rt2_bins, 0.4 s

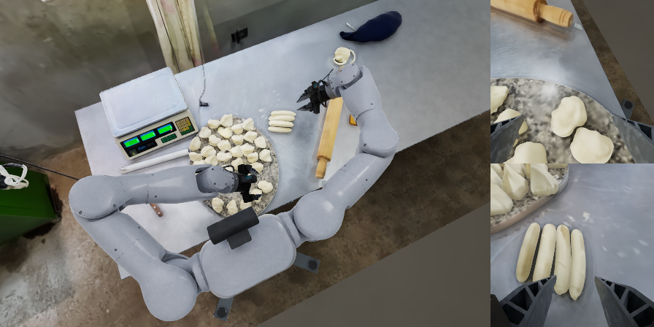R 432 -454 98, 29 57 -77, 89 -45 0, 35. L 186 -136 110, -17 -65 -74, -97 25 0, 83. Camera 42 -20 1044, 25 -11 -96, -42 -91 -1

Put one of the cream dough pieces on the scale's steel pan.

0 128 128 128 128 128 128 146 124 114 109 128 127 137 0
